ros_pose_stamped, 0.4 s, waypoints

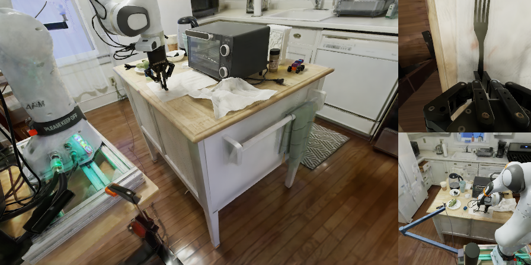R 412 74 42, 2 6 -100, 96 -28 0, 12. Camera -18 -644 377, 51 61 -60, 71 -70 -11
pose: {position: {x: 0.4124, y: 0.0735, z: 0.0416}, orientation: {x: -0.800, y: -0.599, z: -0.024, w: 0.017}}
gripper: {position: 0.0120}

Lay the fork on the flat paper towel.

pose: {position: {x: 0.4213, y: 0.0788, z: 0.0288}, orientation: {x: -0.798, y: -0.602, z: -0.032, w: 0.022}}
gripper: {position: 0.0004}
